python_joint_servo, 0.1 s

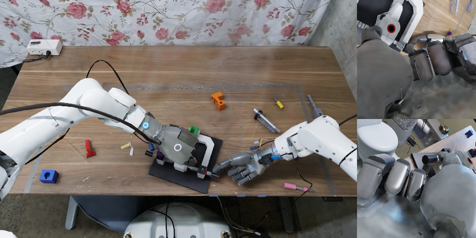R joints -36 -64 -40 -104 62 -62 34, 346 -122 65, -42 91 -7, 6 10 99, 26, tips -51 -136 238, -49 -170 238, -18 -133 140, 0 -134 138, 15 -145 126. L joints 6 46 58 -112 98 -64 25, 390 -13 127, 48 -21 -85, -32 -95 6, 57, tips -69 130 222, -70 200 222, -27 150 121, -12 153 121, 8 162 108. Camera 32 1 866, 55 -1 -84, -1 -100 0
right.servo_j([-0.623, -1.124, -0.691, -1.816, 1.086, -1.090, 0.601])
right.gripper.move(0.026)
right.move_thumb(-0.051, -0.136, 0.238)
right.move_index(-0.049, -0.170, 0.238)
right.move_middle(-0.018, -0.133, 0.140)
right.move_ring(0.000, -0.134, 0.138)
right.move_little(0.015, -0.145, 0.126)
left.servo_j([0.113, 0.797, 1.018, -1.960, 1.703, -1.119, 0.432])
left.gripper.move(0.057)
left.move_thumb(-0.069, 0.130, 0.222)
left.move_index(-0.070, 0.200, 0.222)
left.move_middle(-0.027, 0.150, 0.121)
left.move_ring(-0.012, 0.153, 0.121)
left.move_little(0.008, 0.162, 0.108)

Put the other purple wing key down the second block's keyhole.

right.servo_j([-0.593, -1.143, -0.714, -1.776, 1.039, -1.070, 0.673])
right.gripper.move(0.029)
right.move_thumb(-0.050, -0.136, 0.238)
right.move_index(-0.049, -0.169, 0.238)
left.gripper.move(0.060)
